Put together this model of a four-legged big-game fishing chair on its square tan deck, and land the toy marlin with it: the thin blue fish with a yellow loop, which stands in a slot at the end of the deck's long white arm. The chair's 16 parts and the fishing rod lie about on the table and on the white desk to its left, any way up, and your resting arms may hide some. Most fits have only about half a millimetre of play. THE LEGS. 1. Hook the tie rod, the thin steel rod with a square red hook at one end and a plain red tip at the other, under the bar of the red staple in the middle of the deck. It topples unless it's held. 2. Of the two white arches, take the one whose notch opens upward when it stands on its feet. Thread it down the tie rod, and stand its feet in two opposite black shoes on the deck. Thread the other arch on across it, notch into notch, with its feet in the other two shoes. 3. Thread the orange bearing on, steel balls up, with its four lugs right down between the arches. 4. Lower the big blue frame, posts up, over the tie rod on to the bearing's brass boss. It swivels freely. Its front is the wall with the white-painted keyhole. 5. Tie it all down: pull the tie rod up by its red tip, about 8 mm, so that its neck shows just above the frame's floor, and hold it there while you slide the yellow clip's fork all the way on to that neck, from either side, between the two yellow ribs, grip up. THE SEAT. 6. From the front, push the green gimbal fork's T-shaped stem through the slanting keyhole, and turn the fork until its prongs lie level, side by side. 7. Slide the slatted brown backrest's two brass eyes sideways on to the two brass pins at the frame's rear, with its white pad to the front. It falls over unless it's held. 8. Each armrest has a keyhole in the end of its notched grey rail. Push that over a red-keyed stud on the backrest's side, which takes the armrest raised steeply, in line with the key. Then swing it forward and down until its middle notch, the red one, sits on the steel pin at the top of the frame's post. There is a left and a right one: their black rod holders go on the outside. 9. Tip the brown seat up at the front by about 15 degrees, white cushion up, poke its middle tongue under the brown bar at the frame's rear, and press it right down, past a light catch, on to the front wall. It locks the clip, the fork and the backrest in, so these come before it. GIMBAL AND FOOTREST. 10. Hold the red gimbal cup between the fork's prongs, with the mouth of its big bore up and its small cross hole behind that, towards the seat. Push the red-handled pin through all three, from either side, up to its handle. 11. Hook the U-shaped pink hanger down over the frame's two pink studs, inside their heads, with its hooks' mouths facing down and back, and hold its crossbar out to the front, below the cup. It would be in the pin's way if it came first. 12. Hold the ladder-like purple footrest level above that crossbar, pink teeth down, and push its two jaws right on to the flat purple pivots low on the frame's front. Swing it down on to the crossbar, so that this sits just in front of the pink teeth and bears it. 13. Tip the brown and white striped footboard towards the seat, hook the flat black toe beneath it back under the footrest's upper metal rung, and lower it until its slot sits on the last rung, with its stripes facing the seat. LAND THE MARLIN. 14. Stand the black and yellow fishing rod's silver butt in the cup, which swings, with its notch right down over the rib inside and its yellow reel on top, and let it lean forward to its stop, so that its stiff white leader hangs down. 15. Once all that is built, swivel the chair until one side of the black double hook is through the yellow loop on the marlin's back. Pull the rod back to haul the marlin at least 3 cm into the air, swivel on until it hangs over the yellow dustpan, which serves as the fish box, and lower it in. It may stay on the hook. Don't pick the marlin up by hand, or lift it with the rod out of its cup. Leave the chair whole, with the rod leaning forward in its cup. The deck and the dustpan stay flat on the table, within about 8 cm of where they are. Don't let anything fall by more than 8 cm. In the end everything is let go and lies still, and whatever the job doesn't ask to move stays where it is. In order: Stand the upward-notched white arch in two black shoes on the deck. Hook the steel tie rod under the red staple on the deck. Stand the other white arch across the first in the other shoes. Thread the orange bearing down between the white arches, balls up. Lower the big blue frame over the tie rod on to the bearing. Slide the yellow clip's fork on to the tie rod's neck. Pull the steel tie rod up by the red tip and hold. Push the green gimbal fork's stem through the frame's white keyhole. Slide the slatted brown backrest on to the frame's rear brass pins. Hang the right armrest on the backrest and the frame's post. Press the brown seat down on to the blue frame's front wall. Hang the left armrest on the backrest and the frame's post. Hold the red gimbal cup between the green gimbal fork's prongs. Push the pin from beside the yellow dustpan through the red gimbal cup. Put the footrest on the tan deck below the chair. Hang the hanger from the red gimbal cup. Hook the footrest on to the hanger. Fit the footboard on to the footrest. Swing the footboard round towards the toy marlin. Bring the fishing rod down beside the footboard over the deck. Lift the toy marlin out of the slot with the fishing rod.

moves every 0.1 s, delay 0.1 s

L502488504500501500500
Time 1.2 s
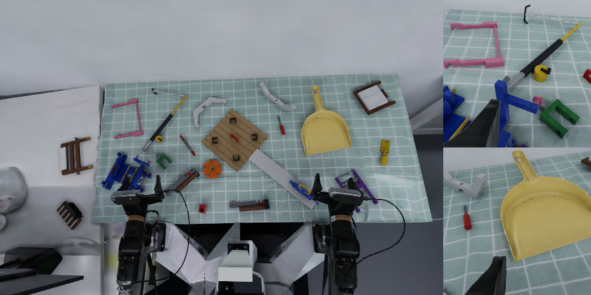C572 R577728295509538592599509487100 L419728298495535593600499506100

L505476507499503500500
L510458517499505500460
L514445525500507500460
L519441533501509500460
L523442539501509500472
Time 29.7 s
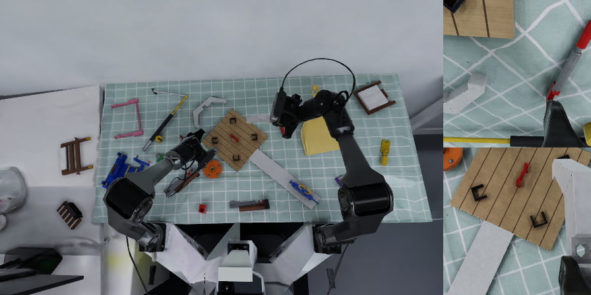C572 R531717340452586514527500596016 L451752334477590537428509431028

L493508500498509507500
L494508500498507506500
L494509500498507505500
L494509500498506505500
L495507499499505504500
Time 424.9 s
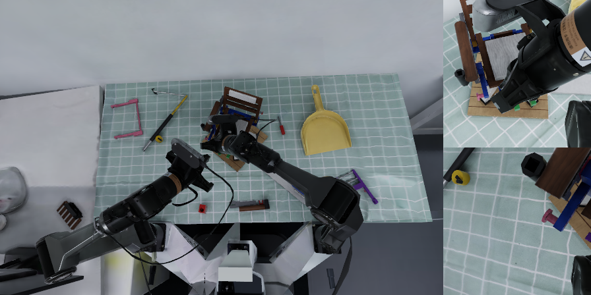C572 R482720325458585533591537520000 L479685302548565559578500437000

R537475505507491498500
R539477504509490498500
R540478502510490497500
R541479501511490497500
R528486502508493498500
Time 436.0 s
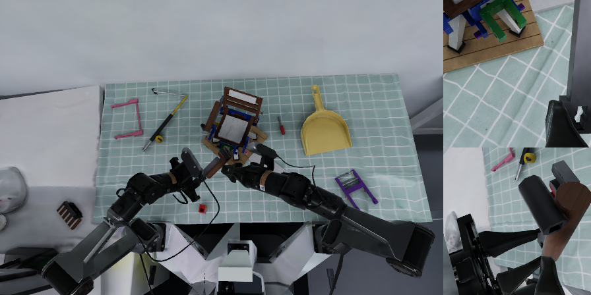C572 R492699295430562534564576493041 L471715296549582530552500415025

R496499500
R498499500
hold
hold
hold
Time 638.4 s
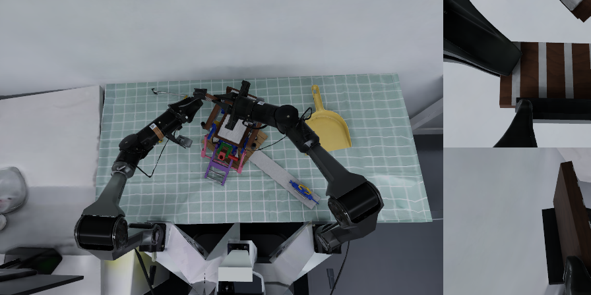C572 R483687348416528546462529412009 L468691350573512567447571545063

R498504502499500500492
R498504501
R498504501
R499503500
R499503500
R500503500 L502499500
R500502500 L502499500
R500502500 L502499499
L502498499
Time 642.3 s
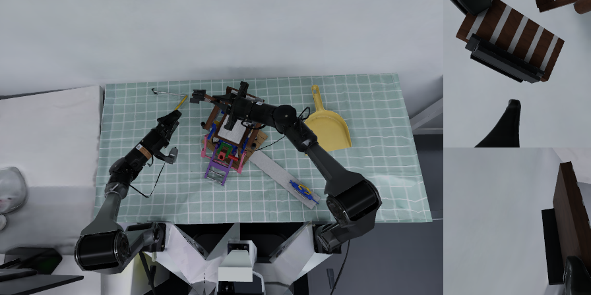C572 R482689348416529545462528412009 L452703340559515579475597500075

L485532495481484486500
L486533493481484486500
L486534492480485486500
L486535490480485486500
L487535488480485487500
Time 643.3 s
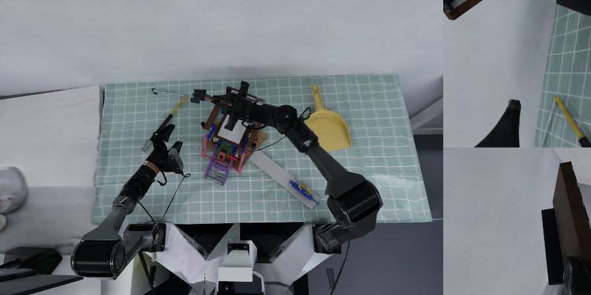C572 R483687347416530546463531412009 L448721332542532585517589458075

R511493459512499486492 L503528464479488488500
R509498468509499488492 L502523470483491491500
R509501476509500490492 L500514473484492492500
R509503481509500491492 L500507475486493492500
R509503482509500492492 L500504475486493493500
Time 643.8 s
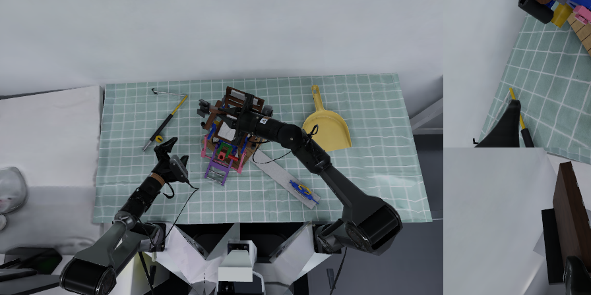C572 R487683334421535550470549418009 L451725322539542582535576445075

R507502485508500493492 L499504479488494495500
R506502488507500494492 L497503484489494495500
R505503490507500494492 L495501488490494495500
R505503491506500495492 L495501490490495496500
R504503492506500496492 L494502491491496497500
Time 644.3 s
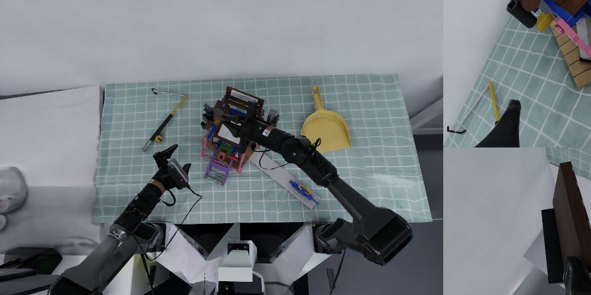C572 R490682329424536554476561424009 L453723315539547579544566439075

R504503492505500496492 L494502491491496497500
R503503492505500496492 L494502490491496496500
R503503494505500496492 L495503491492497497500
R501504496503500498492 L495505494494499499500
R500504498 L495506496495500501500
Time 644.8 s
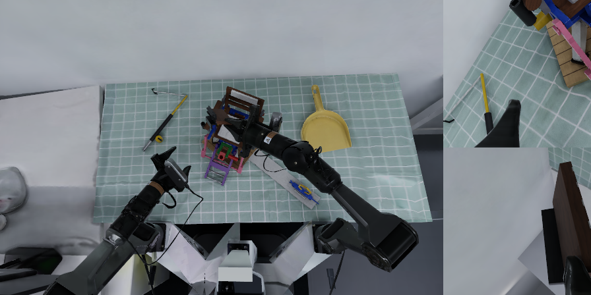C572 R492682326426536556480567429009 L453721313538550578551559437075

R499504498 L495507497496500501500
R499503498 L495507497496500501500
R499503498 L495507497497500501500
R499502498 L496506497497500501500
R499501499 L497504498
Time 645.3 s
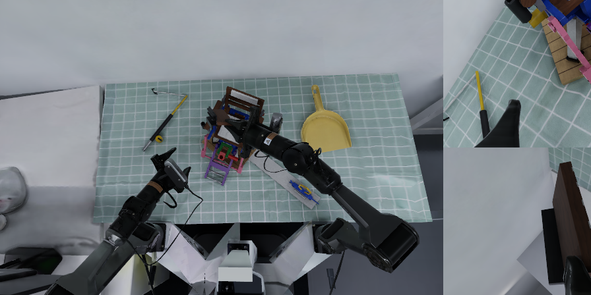C572 R492683326426536556480568430009 L452722312538552576551557435075

L498503499
hold
hold
hold
R504500495507499496492 L502495491494499495500
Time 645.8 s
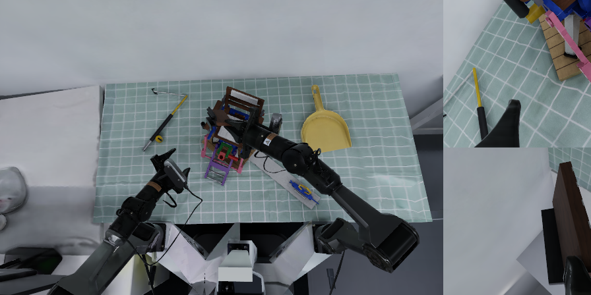C572 R492683326426536556480568430009 L452722311538554575550556435075

R508499489513498492492 L503490482488498490500
R509500487519496488492 L506485474484497487500
R509500488521496487492 L508484470482497485500
R506502489521495488492 L510483466481499485500
R504503490521495488492 L513483463481501485500
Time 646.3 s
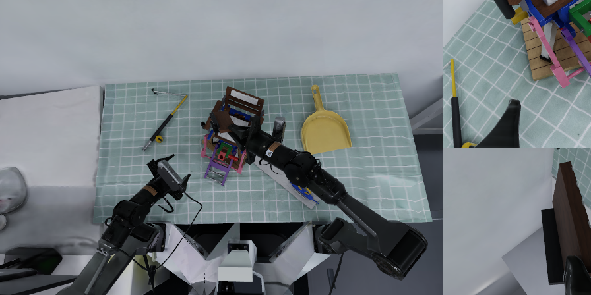C572 R495683320427534560494584446009 L454716302544560566560535428075

R502505491520494488492 L515481460481503485500
R501505492520494488492 L516480460482504485500
R500503495514496491492 L512485471487504489500
R498504494514495491492 L512486474490505491500
R497506493516494490492 L512486475492506492500
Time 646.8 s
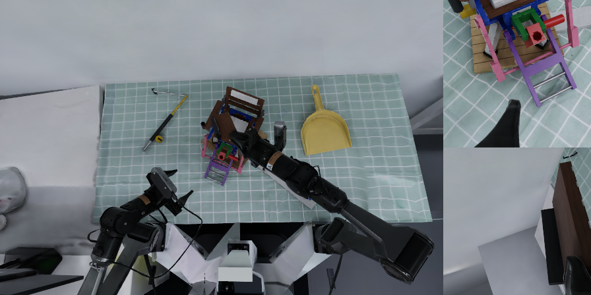C572 R495686317427531561512593466009 L458710289557565551562507422075

R495510491519493488492 L509489481495504494500
R494512491519492487492 L506493489497503497500
R492513491520491486492 L503496496
R491514491521491486492 L503497499
R490517491520491486492 L502498499
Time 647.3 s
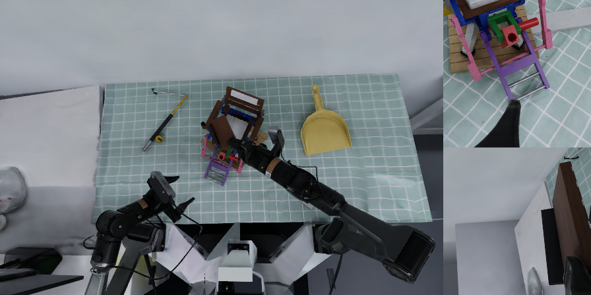C572 R494690314424529558529595490009 L460708284561565546560501420075

R489520491519491486492 L502498499
R489524492518491485492
R488527492517490485492
R488528492517490485492
R488529491517489485492
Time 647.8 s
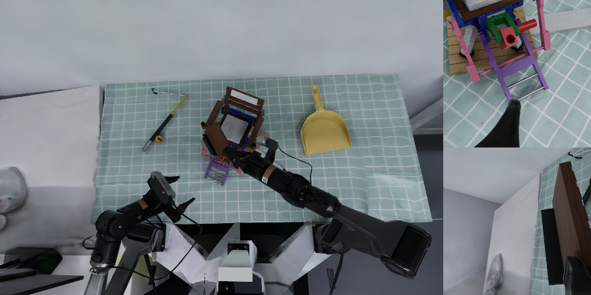C572 R490697309422529555545587518009 L460707284561564546560501420075

R489530490517488484492
R489531490517487484492
R489533489517486484492
R489534488517486484492
R490534487517485485492
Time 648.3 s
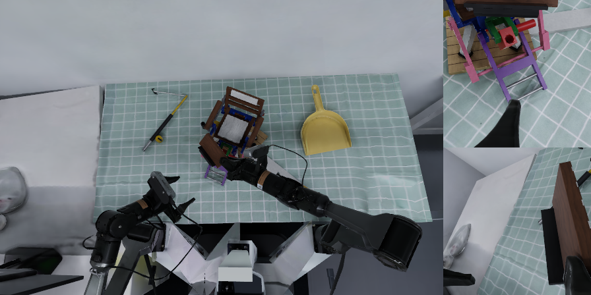C572 R487708305419534548556570544010 L460707284561564546559501419075

R491535487516485485492
R492535486516485486492
R492536484516484486492
R494537483516483486492
R495537483516483487492
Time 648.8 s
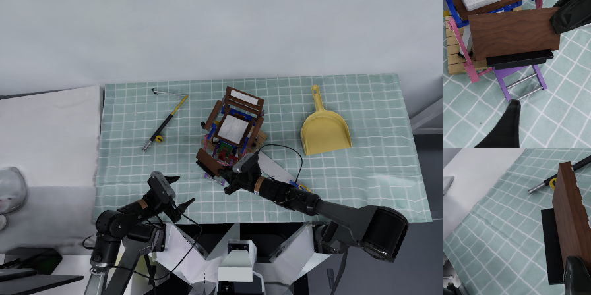C572 R484722299417541539555545570010 L460707284561564546559500419075

R496535483514484488492
R497532485512486490492
R498527488509488492492
R499520492506491495492
R500518495504494496492
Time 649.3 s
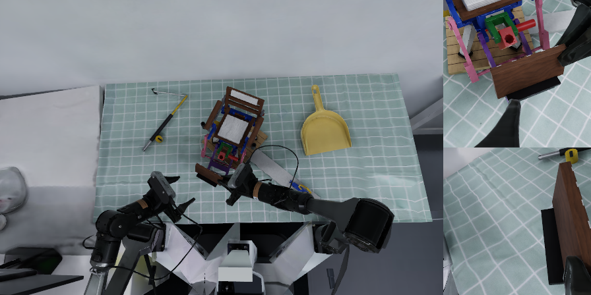C572 R483732294416546530545527585010 L460707284561564546559500419075

R501517498503496497492
R502517500502497497492
R502516501501498498492
R503515502501498498492
R503515502501498497492
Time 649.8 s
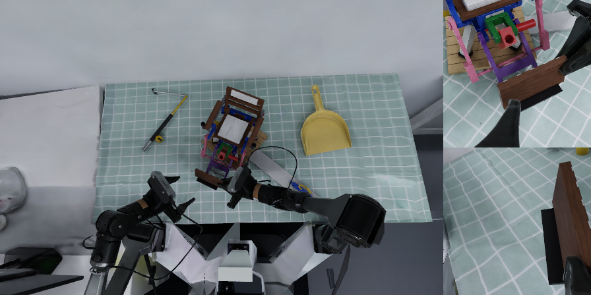C572 R483736293416546528542524587010 L460707284561564546559500419075

R503515501501497497492
R502513501501498498492
R502510501
R502508501
R502507501
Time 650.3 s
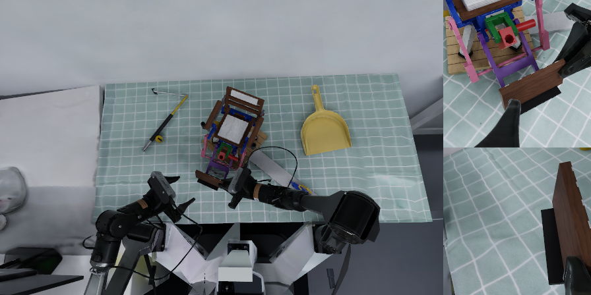C572 R483738293416547526540522589010 L460707284561564546559500419075

R502507502
R502507502
R502506501
R501503500
hold
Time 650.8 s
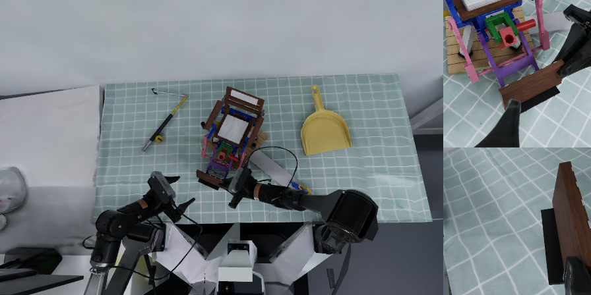C572 R484740293416548526541522589010 L460707284561564546559500419075

hold
hold
R501503501
R502506502501500499492
R503507502
R503507502
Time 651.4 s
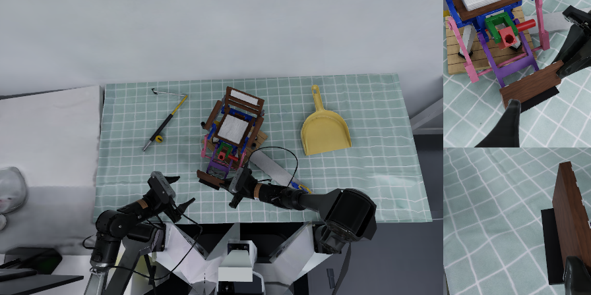C572 R484741293416548526540521589010 L460707284561564546559500419075

R503507502
R502507502501501500492
R502504501
hold
hold
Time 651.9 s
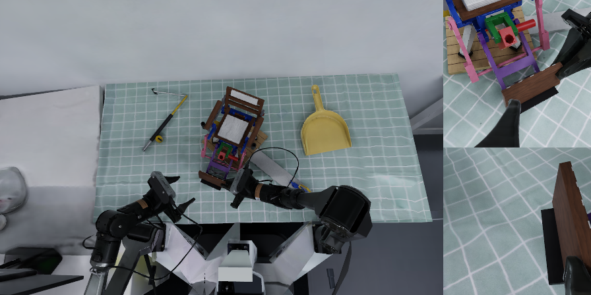C572 R485744294417549527540520590010 L460707284561564546559500419075

hold
hold
hold
hold
hold
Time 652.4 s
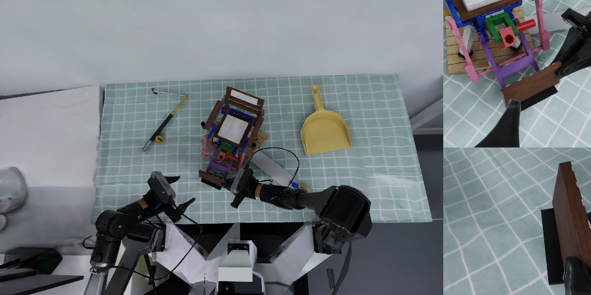C572 R485744294417548528541520589010 L460707284561564546559500419075

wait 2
R499501501
R500501502
R500502502
R500503502
R500502502
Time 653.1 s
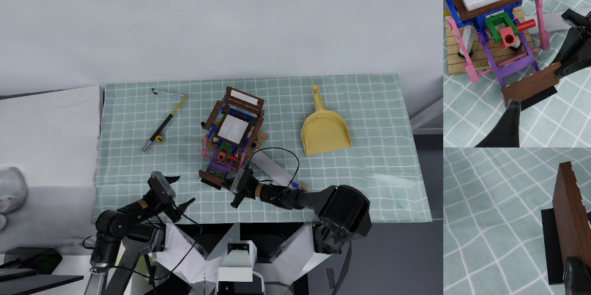C572 R485744294417548528541520589010 L460707284561564546559500419075

R501502502
hold
hold
hold
hold
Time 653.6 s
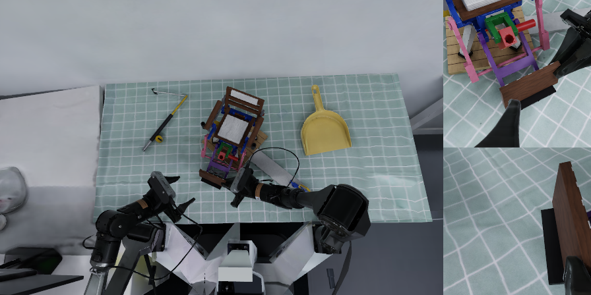C572 R485744295417548528541520589010 L460707284561564546559500419075

R500502500
R499501500
hold
R499500501
hold
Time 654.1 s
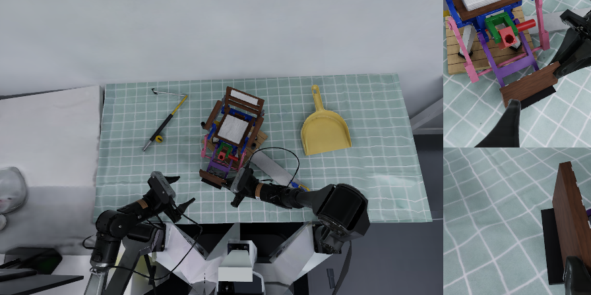C572 R485745295417548528541520589010 L460707284561564546559500419075

R500500501
R500500501
R501500500
hold
R500501500
R501502501
R501502501
R500503501
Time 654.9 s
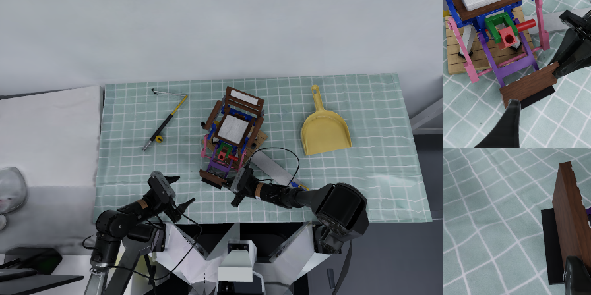C572 R486745295417548528541520589010 L460707284561564546559500419075

R500503501
R500502501
hold
hold
hold
